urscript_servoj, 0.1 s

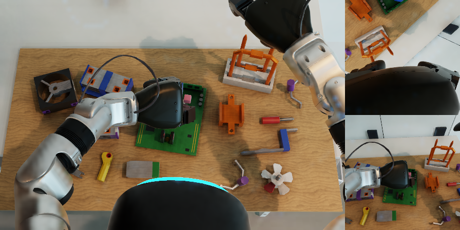R joints -59 -51 44 14 -33 -7 3, 423 -89 249, 38 25 -89, 47 78 42, 50, tips -32 53 137, -33 111 128, -56 40 57. L joints -46 29 -51 36 96 -29 36, 351 45 46, 49 -4 -87, -7 -100 0, 25, tips 2 67 131, 4 98 134, 43 42 57. Camera 0 0 859, 38 4 -92, 9 -100 -1
servoj([-1.0312, -0.8817, 0.7649, 0.2457, -0.5763, -0.1151, 0.0530]) # right
rq_move(120) # right
set_thumb([-0.032, 0.053, 0.137]) # right
set_index([-0.033, 0.111, 0.128]) # right
set_middle([-0.056, 0.040, 0.057]) # right
servoj([-0.7948, 0.5088, -0.8919, 0.6315, 1.6707, -0.5002, 0.6247]) # left
rq_move(189) # left
set_thumb([0.002, 0.067, 0.131]) # left
set_index([0.004, 0.098, 0.134]) # left
set_middle([0.043, 0.042, 0.057]) # left

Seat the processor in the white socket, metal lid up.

rq_move(103) # right
set_index([-0.032, 0.110, 0.128]) # right
servoj([-0.7967, 0.5072, -0.8894, 0.6377, 1.6731, -0.4963, 0.6272]) # left
rq_move(255) # left
set_index([0.005, 0.099, 0.134]) # left
